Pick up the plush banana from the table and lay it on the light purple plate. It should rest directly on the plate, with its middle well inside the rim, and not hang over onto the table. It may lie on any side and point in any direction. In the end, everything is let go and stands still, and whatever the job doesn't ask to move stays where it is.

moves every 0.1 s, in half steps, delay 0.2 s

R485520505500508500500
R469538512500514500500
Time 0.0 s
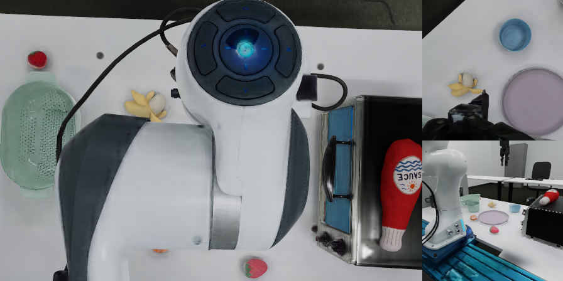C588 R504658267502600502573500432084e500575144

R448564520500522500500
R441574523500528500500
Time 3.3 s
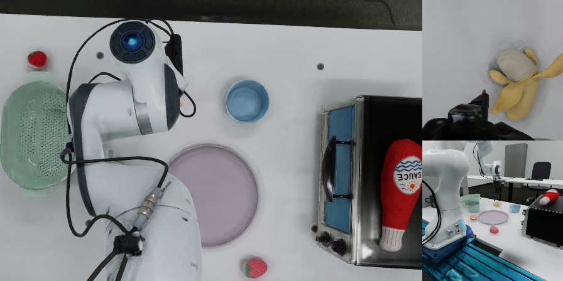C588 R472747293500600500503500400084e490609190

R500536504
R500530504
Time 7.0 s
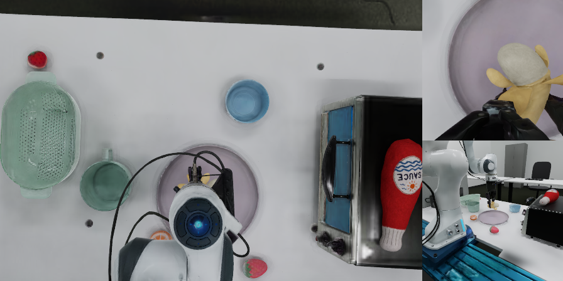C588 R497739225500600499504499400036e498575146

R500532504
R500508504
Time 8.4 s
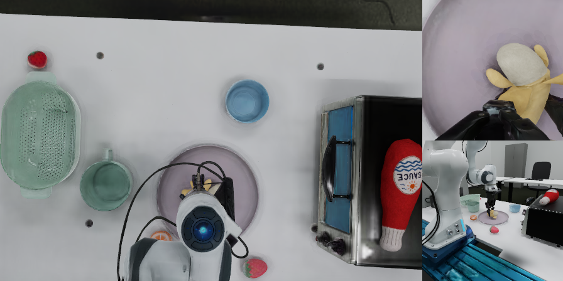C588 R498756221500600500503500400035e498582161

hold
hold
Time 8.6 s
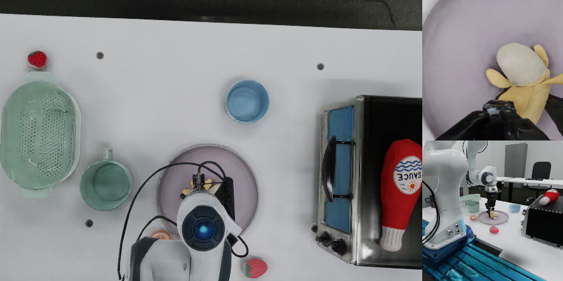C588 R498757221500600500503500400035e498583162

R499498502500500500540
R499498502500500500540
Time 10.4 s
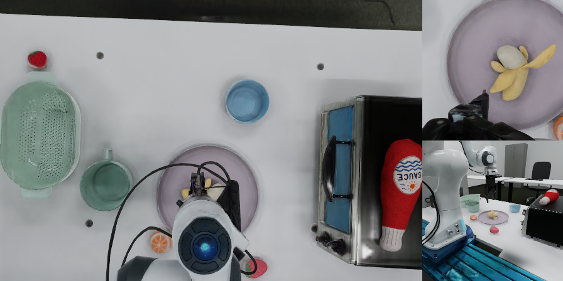C588 R498726222499600500504500400083e499572131

hold
hold
hold
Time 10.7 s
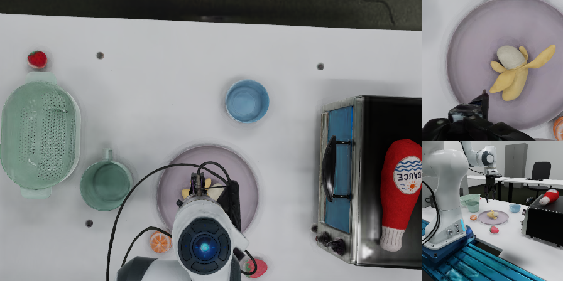C588 R498726222500600500504500400083e499572130

hold
hold
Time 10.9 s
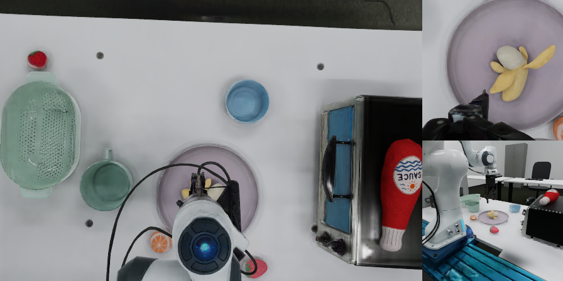C588 R498726222500600500504500400083e499572130

hold
hold
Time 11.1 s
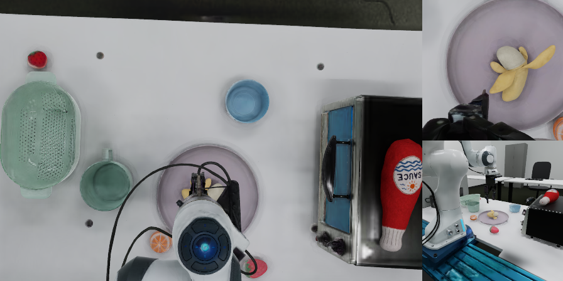C588 R498726222500600500504500400083e499572130

hold
hold
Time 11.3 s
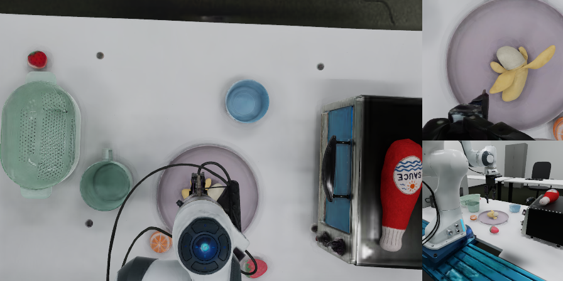C588 R498726222500600500504500400083e499572130

hold
hold
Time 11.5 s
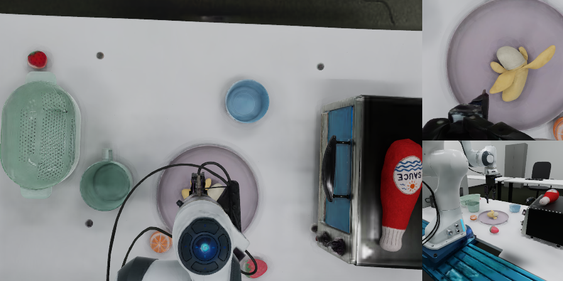C588 R498726222500600500504500400083e499572130

done
